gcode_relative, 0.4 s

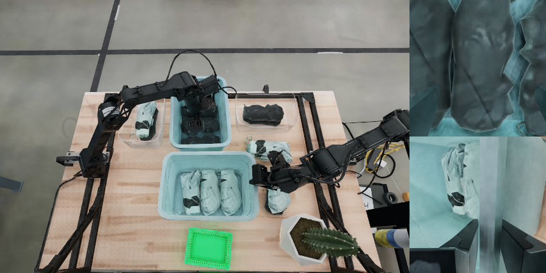R -88 -149 174, 3 68 -73, -2 -73 -68, 16. L 202 50 95, 1 -11 -99, -100 -9 0, 79. Camera -260 7 934, 41 1 -91, 0 -100 -1

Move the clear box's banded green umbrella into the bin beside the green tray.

T1 G91 G1 X0.0 Y0.0 Z0.0 A0.0 B0.0 C0.0 S0.0
T2 G91 G1 X-0.3 Y7.5 Z21.1 A-0.3 B0.0 C3.0 S79.9
